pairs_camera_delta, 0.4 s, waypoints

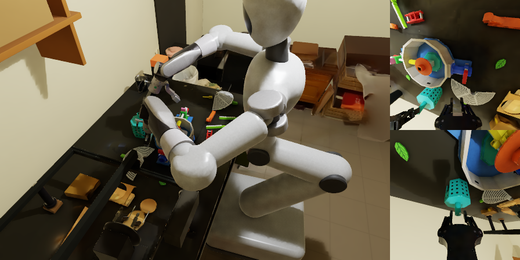R -267 -95 1304, -49 71 50, 26 67 -70, 35. L -216 52 1182, -20 45 87, -19 85 -49, 22. Camera 976, 0 -72 -69

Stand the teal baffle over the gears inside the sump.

R: position x=-17 y=+29 z=+21 rotation rx=+0.0 ry=+0.0 rz=-0.1 | L: position x=+0 y=+0 z=+0 grip=+1
